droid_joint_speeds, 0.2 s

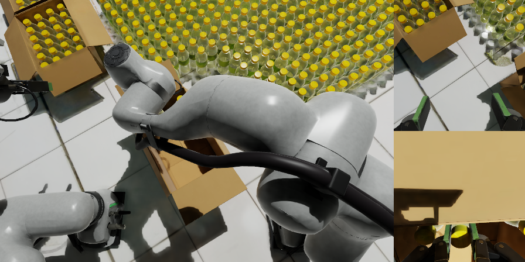R joints 58 24 -3 -101 0 124 28, 366 150 181, 0 -3 -100, 49 -87 2, 30. L joints 5 -63 7 -161 2 127 10, 349 446 403, 48 1 -88, 1 -100 0, 91. Camera 59 -45 929, 28 4 -96, 1 -100 -4

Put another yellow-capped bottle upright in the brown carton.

[0.00, 0.04, 0.00, -0.02, 0.00, 0.06, 0.00, 1.00, 0.00, 0.00, 0.00, 0.00, 0.00, 0.00, 0.00, 0.00]
